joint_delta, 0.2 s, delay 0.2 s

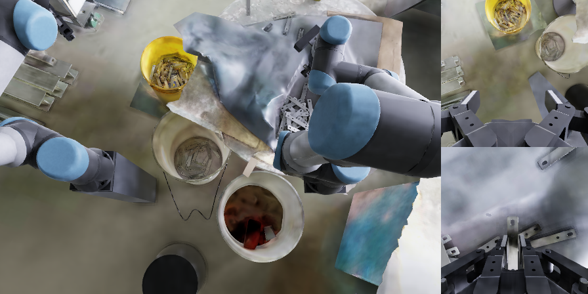R joints -193 -97 146 -147 -94 -56, 359 -363 75, 13 -10 -99, 66 -73 16, 13. L joints -204 -117 115 -90 -89 17, 337 400 330, 5 0 -100, -66 -75 -3, 85. Camera -157 -30 1033, 24 -1 -97, 1 -100 1

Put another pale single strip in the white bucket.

R644532447536509559487
